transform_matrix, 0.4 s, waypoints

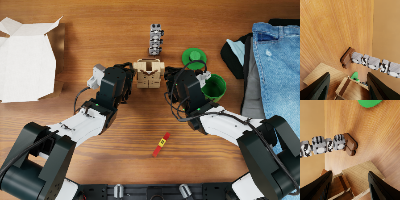R 386 -55 79, 78 29 -56, -51 -22 -83, 49. L 395 84 90, 80 -26 -54, 51 -17 84, 50. Camera 29 35 866, 32 -3 -95, -1 -100 2
right matrix: 0.362 -0.514 0.778 0.386 -0.932 -0.224 0.286 -0.055 0.027 -0.828 -0.560 0.079; gripper: 0.049
left matrix: 0.310 0.509 0.803 0.395 0.951 -0.166 -0.262 0.084 0.000 0.845 -0.535 0.090; gripper: 0.050

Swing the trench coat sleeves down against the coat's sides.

right matrix: 0.355 -0.500 0.790 0.393 -0.935 -0.192 0.299 -0.035 0.002 -0.845 -0.535 0.091; gripper: 0.050
left matrix: 0.326 0.496 0.805 0.395 0.945 -0.170 -0.278 0.061 -0.001 0.851 -0.524 0.094
